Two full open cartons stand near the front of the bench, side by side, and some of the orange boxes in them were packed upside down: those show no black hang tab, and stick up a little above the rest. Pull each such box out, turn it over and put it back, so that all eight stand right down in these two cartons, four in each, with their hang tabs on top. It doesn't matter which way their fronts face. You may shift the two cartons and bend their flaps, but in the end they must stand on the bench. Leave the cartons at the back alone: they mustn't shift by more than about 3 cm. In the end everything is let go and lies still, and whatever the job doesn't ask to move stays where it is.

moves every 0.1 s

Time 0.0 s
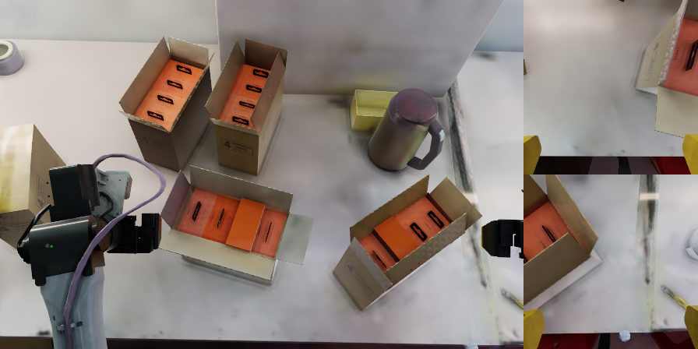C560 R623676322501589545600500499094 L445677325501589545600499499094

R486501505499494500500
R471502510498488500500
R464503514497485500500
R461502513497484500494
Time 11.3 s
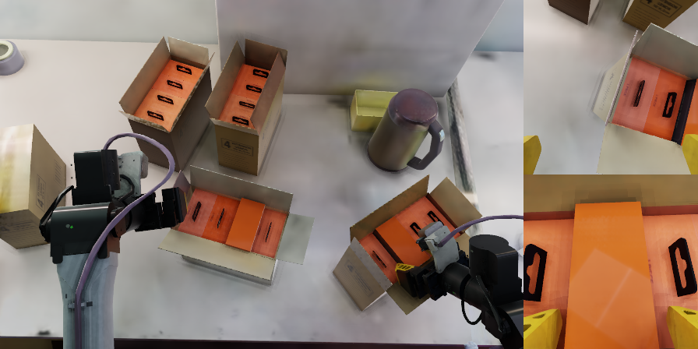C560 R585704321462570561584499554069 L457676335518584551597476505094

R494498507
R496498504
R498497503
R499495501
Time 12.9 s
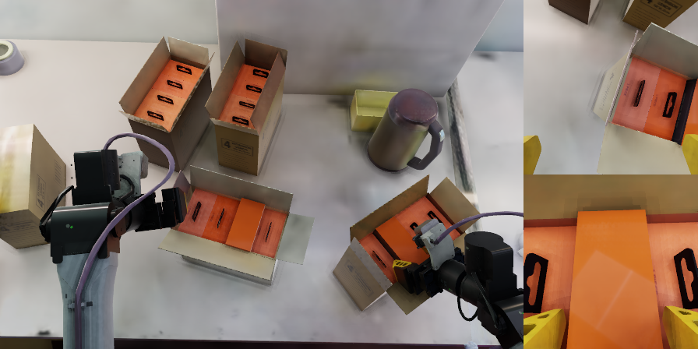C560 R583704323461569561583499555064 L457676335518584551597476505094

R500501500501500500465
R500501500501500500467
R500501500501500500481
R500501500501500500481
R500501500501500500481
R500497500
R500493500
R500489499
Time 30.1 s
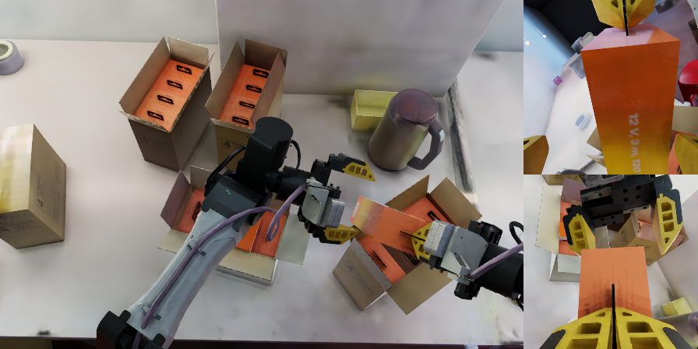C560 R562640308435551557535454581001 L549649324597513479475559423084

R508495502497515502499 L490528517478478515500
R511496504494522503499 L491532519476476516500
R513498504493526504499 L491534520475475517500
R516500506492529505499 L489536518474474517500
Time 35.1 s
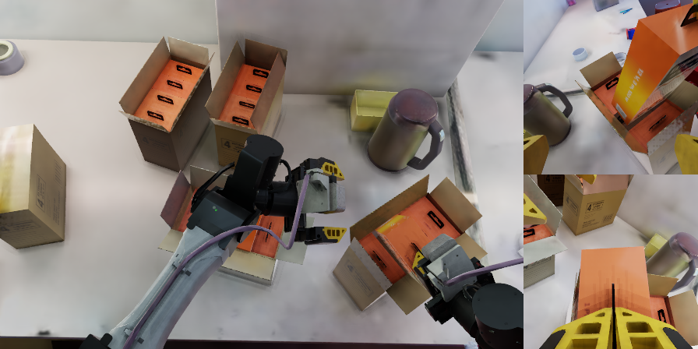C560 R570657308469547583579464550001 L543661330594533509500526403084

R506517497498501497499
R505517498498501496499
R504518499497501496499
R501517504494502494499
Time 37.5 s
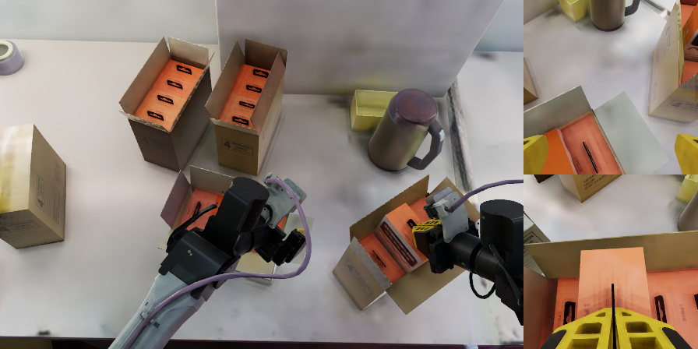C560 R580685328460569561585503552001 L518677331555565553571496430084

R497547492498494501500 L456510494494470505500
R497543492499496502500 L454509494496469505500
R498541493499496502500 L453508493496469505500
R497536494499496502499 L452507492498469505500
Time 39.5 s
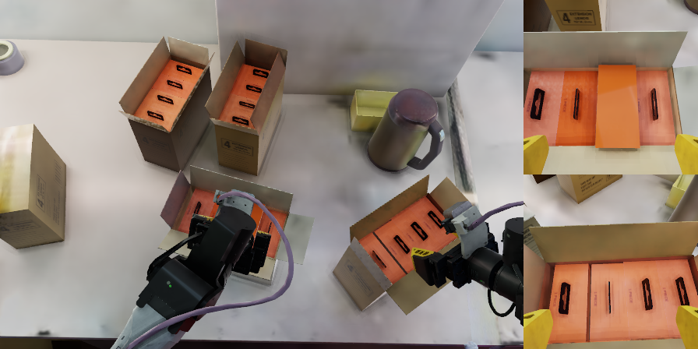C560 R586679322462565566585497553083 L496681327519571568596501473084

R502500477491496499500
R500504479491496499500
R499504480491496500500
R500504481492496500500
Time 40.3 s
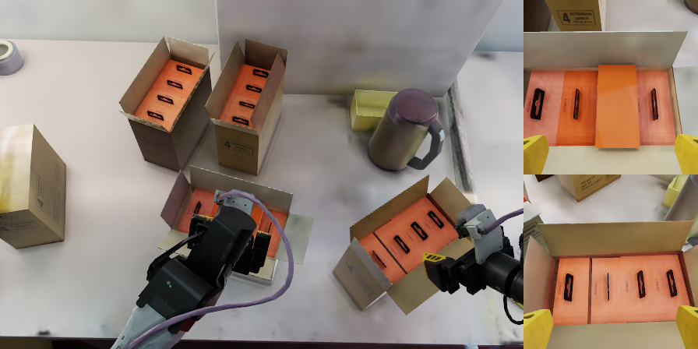C560 R588674318463566565585496553083 L496681327519571568596501473084

R497509486492496501500
R496509487492496501500
R496509488493496501500
R495509488493496501500
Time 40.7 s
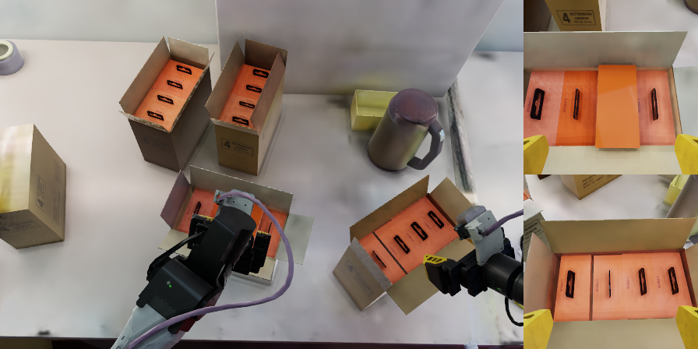C560 R588674317462567564584497554083 L496681327519571568596501473084

R496509490493497501500
R497507492495498500500
R498504495496499500500
R499502498
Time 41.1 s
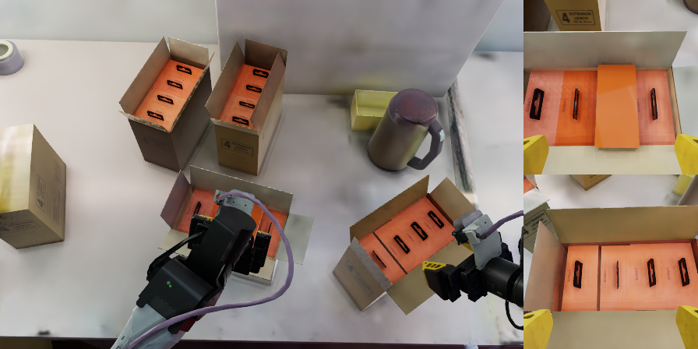C560 R588676315461570560583500556083 L496681327519571568596501473084

hold
hold
hold
hold
L503515501
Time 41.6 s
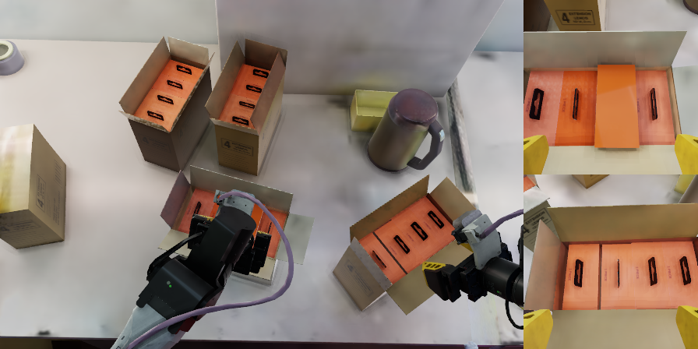C560 R588676314461571559583500556083 L496681327519571568596500473084

L505530502500501500500
L506529502
L505526503502501498500
L506521504505501496500
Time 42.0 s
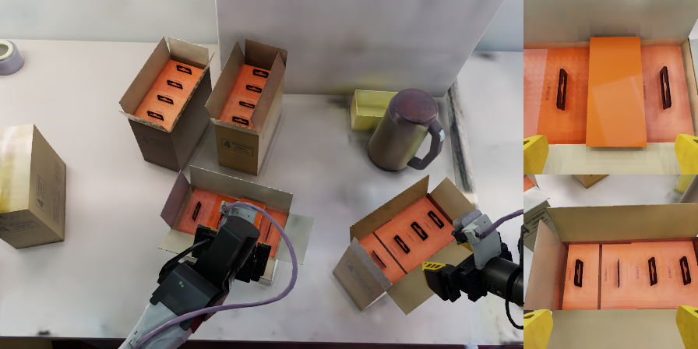C560 R588676314460571559583500556083 L496694326517574564596502472084

L504514504505501496500
L503513502505500496500
L504511503506500496500
L505512507505500496489
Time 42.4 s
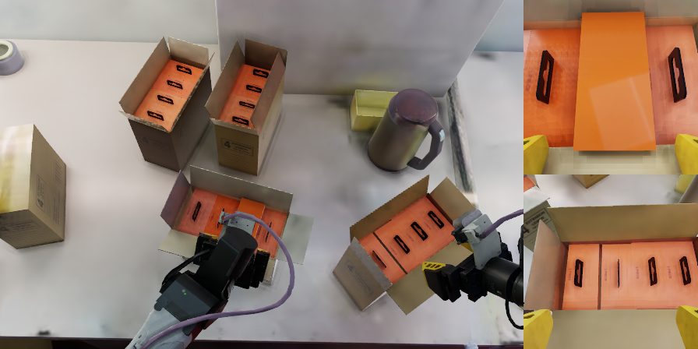C560 R588676314461571559583500556083 L496702326519572566596500472082

L506513513504500498489
L506512516501500500487
L505511516500501501492
L502509510
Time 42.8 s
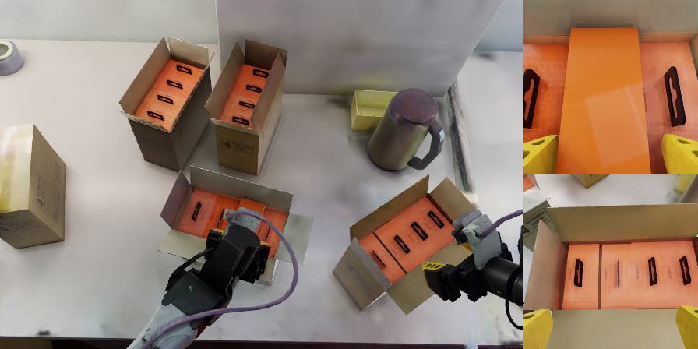C560 R588676314460570559583500556083 L499704330521569569596499471066

L499507505
L498505501
L498505500
L498505500498500502464
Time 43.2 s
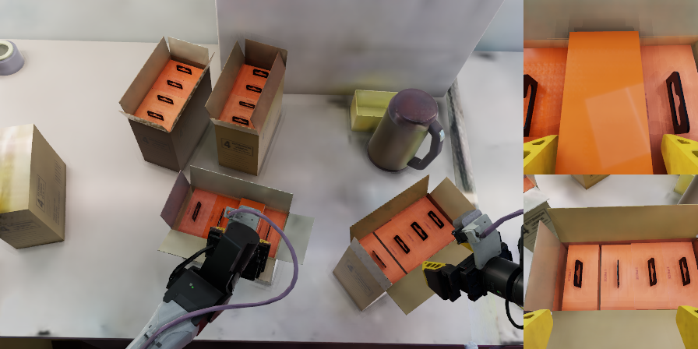C560 R588676315461570559583500556083 L499704331522569569596499470058

L498505499498500502464
L497504499498499502481
L498504498498500502481
L498504498498500502481
L498499498
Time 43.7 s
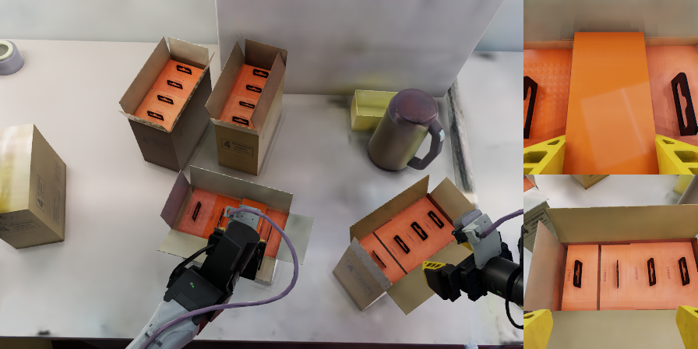C560 R588676315461570559583500555083 L499704332522569569595499470050

L498493498
L498488497
L497484496
L498473498500499499490
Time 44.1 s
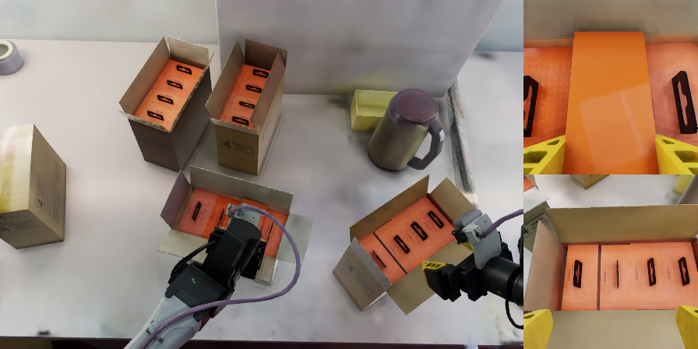C560 R588676315461570559583500555083 L499704331520572566595501470050

L500461500502499498490
R492496506498502507500 L500451501504499497490
R483492512496504515500 L501445502506499496490
R475488517493505521500 L501443502507499496490
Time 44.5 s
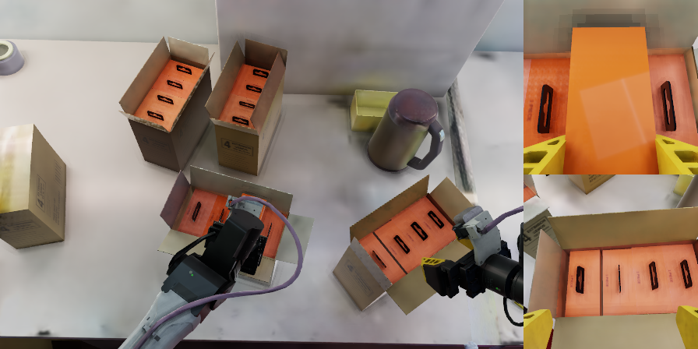C560 R586675317459569559585505553083 L499696331519574564595502470050

R469485518492504525500 L501444502506499496490
R468484518490504527500 L502443502506499496490
R467483516489504528500 L501441502507499495490
R467480513489504528500 L501439501507499495490
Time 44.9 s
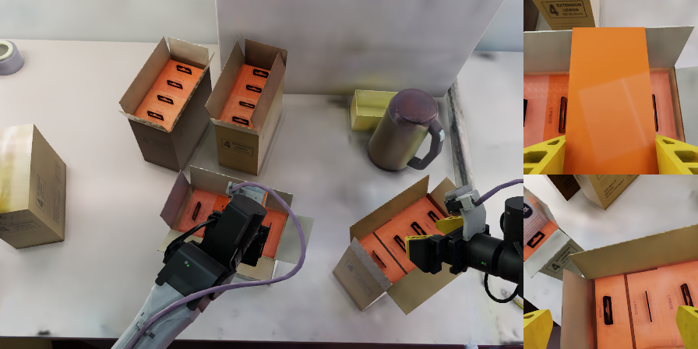C560 R578673323447565555584530546083 L499685331518575563595502470050

R466479513489503528500 L501437501508499495490
R466481512487502527500 L501436501507499495490
R466482512486502527500 L501436500508499495490
R466482511485501526505 L499435495510500494490
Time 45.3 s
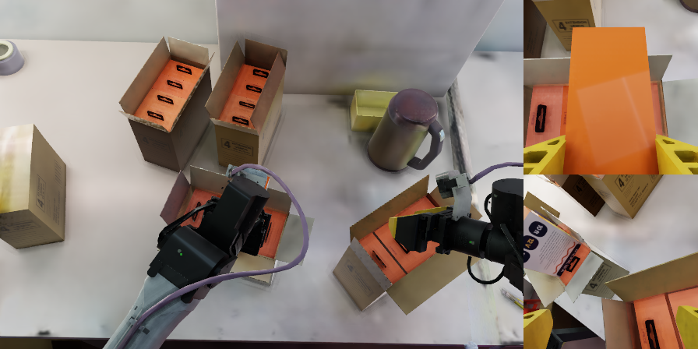C560 R569669328435557549575555537084 L499671331518576563595502470050

R467482510484500525505 L497434490513500493490
R469482508484499524500 L495434484517500492490
R470483507484499522500 L493434480520499492490
R476486503487498518500 L493442481520499492490
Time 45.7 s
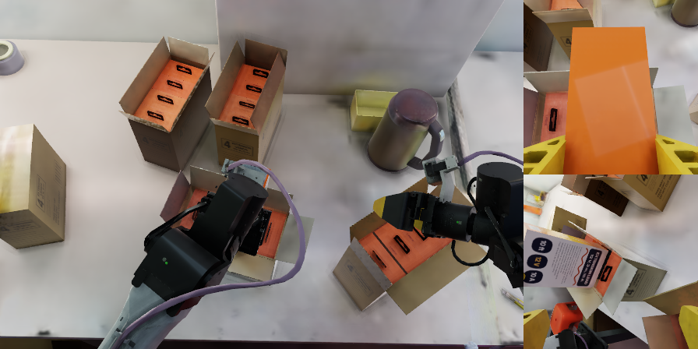C560 R561666332424550542563574525087 L499661328520572567595503469050

R475485503486498518500 L491441479522502493490
R474485504484497519500 L491439479525504494490
R471485505482496520500 L495443484527509498490
R470486505480496520500 L499450487527513501490
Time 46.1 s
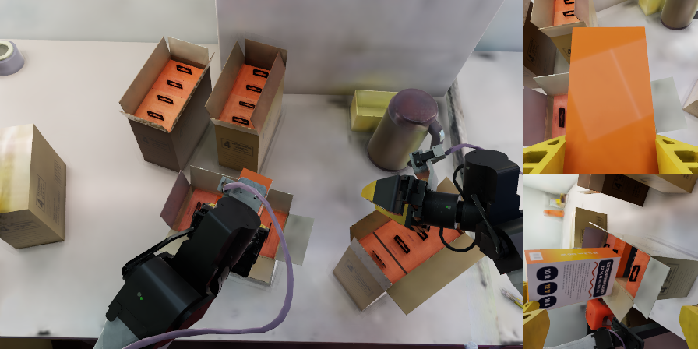C560 R553664334417543534550586512087 L498654320524566571591510460050

R471487503479495519500 L502459491527515503490
R471486501479495519500 L506462494527516504490
R472486500478494518500 L508460495528517504490
R472487499477493517500 L509456495530518503490
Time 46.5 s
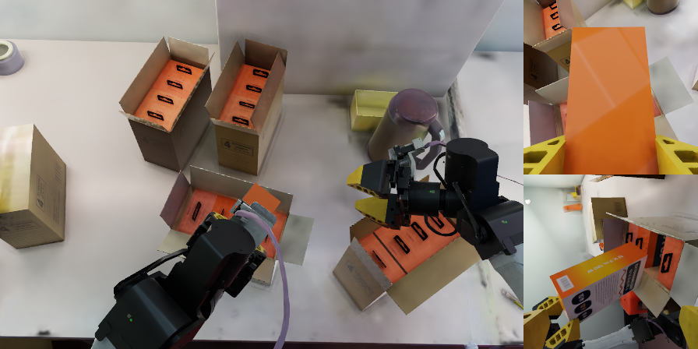C560 R545662336410535524535593493087 L498657315528565571578527444050

R473487499477492516500 L508455495531518502490
R473489499476491515500 L508455494531518501490
R474490497476491514505 L508454494531518501490
R475490496476490513505 L509454494531518500490
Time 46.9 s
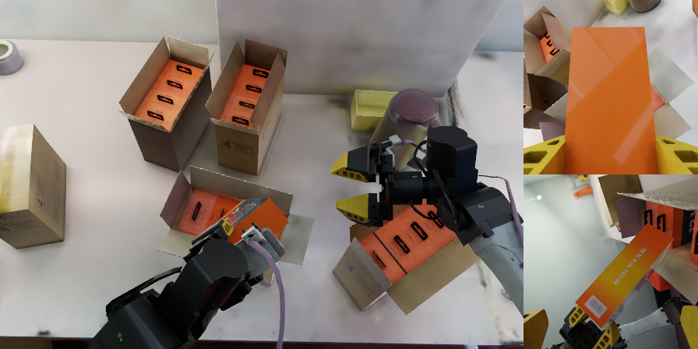C560 R537661337404527511524593473090 L499657311534560572560546434050

R476491495476490512500 L510455493531518500490
R477491495475489511500 L510455492531518500490
R478494494475488509500 L511455491532519499490
R479495493475487508500 L510454492532518498490
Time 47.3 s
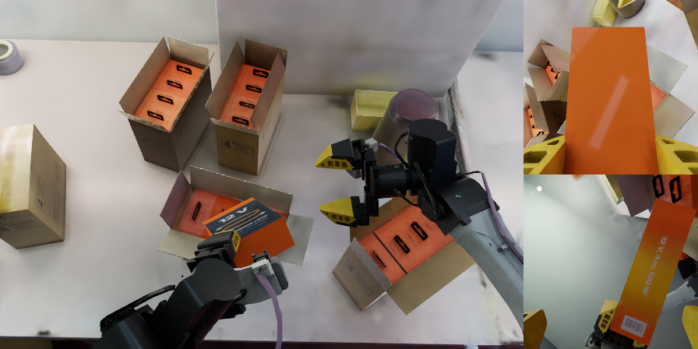C560 R530660337402520497518586452092 L500659307541556572537562431050

R480496492482488506500 L509453494529515495490
R483497491488490504500 L509451496526511492490
R486496490494492503500 L509450499523508489490
R489496491497493502500 L508452499521506487490
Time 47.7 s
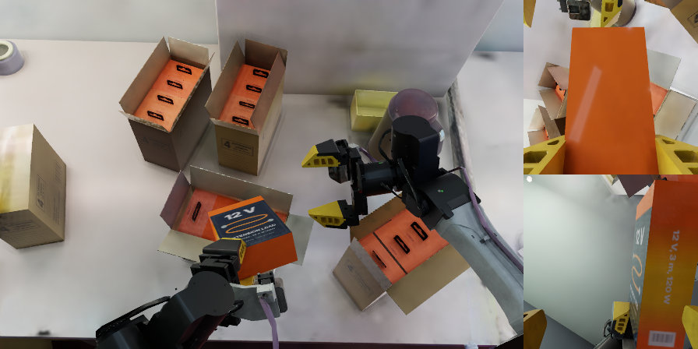C560 R525660336402516488520580443092 L501660305545553572522572434050

R490498493498494502500 L506452500520505486490
R490500495498495501500 L505452499519505486490
R490502495497495501500 L505451499519504485490
R491502495498495501500 L506451499518504484490
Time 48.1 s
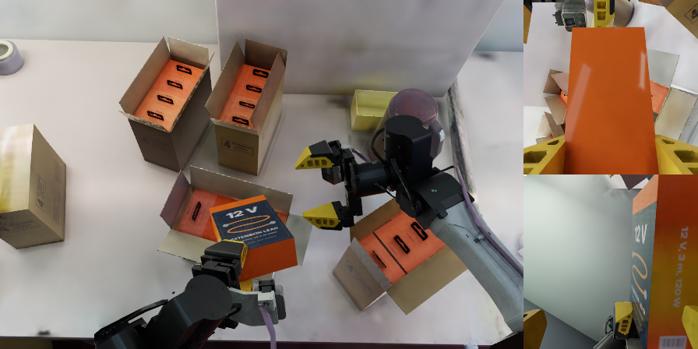C560 R523659335402515485521579443092 L502660304547551572515575436050

R494501496498496501500 L506451500517503483490
R496500497499496501500 L505451501516501483490
R498500498499497501500 L505451502515501482490
R498500498499497501500 L505451502515500482490
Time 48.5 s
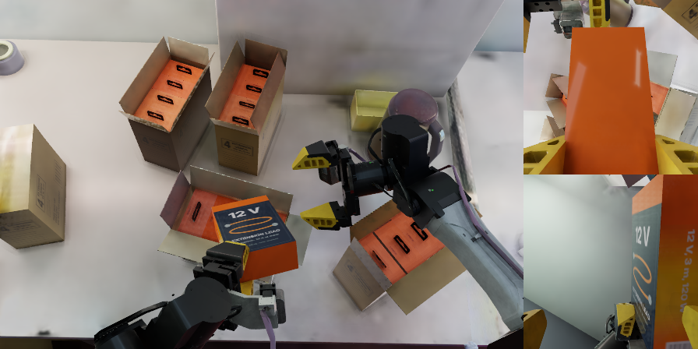C560 R522659334402515484521579443092 L502660304548551572513577437050

R498501497499497501500 L504451503515500481490
R498501497499497501500 L505453503514500482490
R498501497 L505459505512499484490
R499501498 L507468506509499488490
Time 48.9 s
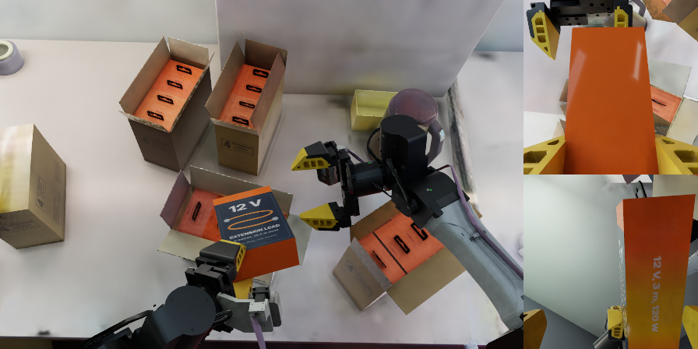C560 R521659334403514482522579443092 L501654303552541575520579442050

L507475506507499491490
L506479505506499492490
L505482504505499493490
L503485503504500495490
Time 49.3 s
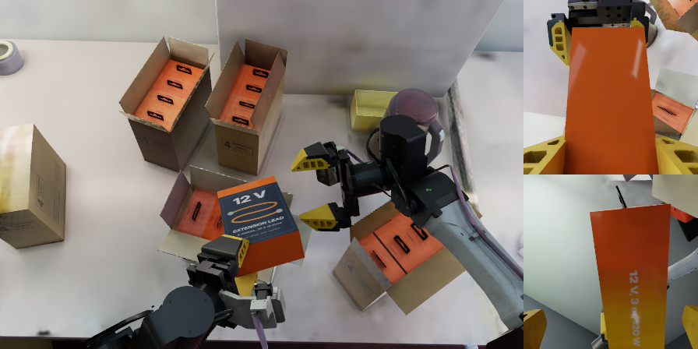C560 R521659334403513481522579443092 L503650304553536576523581446050

L502490502502500496490
L501494501
L501498499
hold
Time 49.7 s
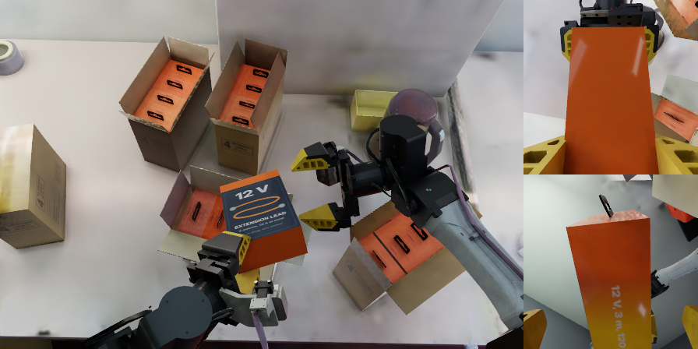C560 R521659334403513481522579443092 L503648305554532577526581448050

hold
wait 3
L500502499
hold
hold
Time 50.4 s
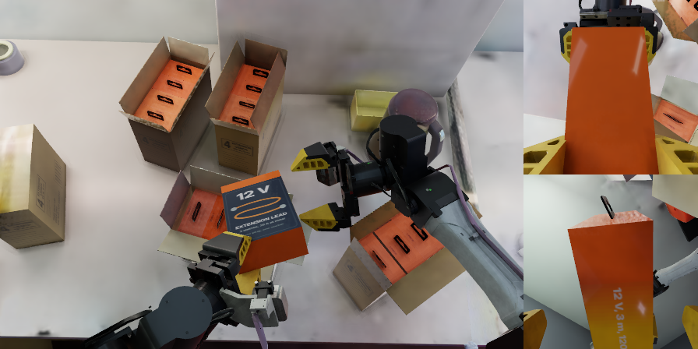C560 R521659334403513481522579443092 L504648304555532577526581447050

hold
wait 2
R497500497500499500500
R494499494
R488497488501496500500
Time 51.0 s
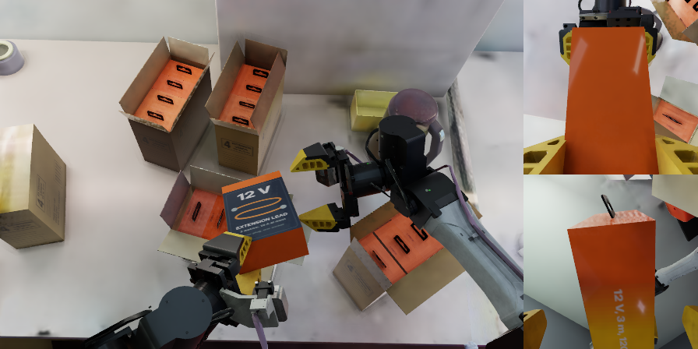C560 R521659333403513480523579443092 L504648304555532577526581447050

R484495483502495500500
R487495487502496500500
R489495488502497500500
R491496490502497500500
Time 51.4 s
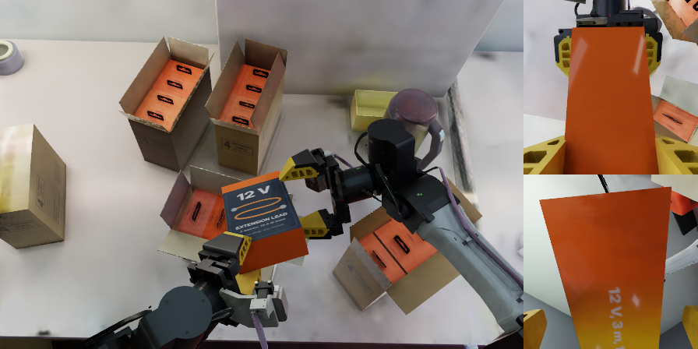C560 R516658328404513475525580445092 L504648304555533577526581447050

R490497490502497500500
R490497490503498499500
R493497493
R494497494503499499484
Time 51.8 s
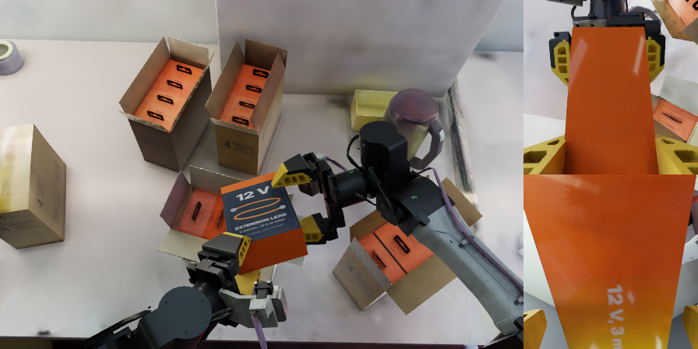C560 R514657325405513472527581447089 L503648304555533577526581447050

R494498495503500498484
R494499494504500498491
R493500493504500497500
R496501496503500498500
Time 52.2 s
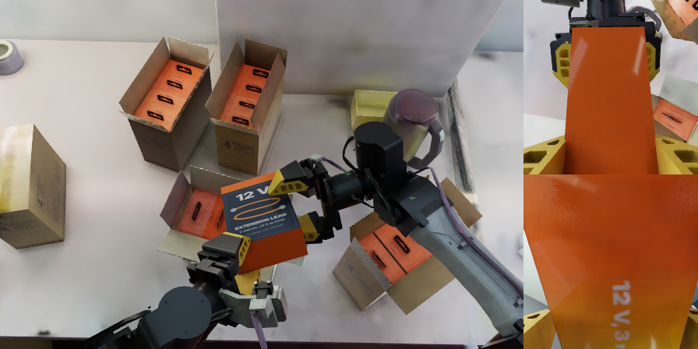C560 R512656323405515471528582450077 L503648304555533577526581447050

R498501498
hold
hold
hold
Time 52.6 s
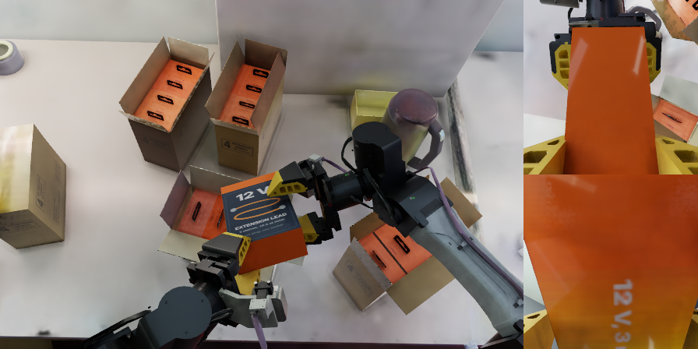C560 R512656323405516471529582450077 L503648304555533577526581447050

hold
hold
hold
R499499500501500500463
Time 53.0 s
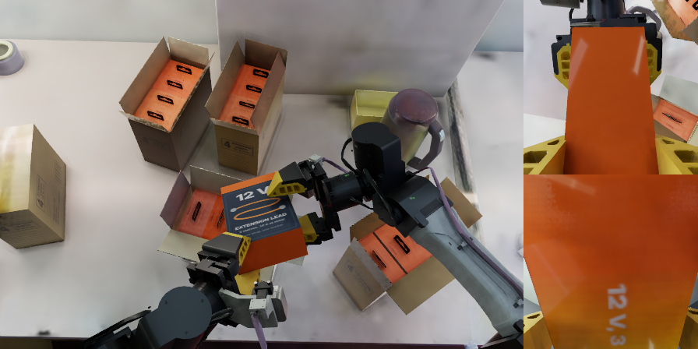C560 R512657323405517472529582451069 L503648304555533577526581447050

R499498500501500500463
R499498500501500500480
R500499500500500500493
R500499500500500500494
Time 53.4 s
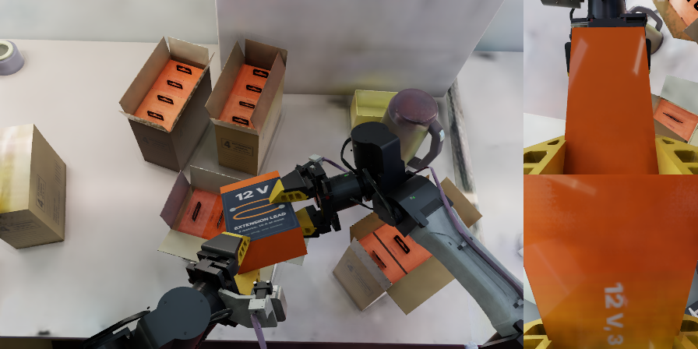C560 R511657323406517472529582451046 L503648304555532577526581447050

R500499500500500500494
R500499500500500500504 L501501500500500501523
L501501500500500501523
L505493488501501500518
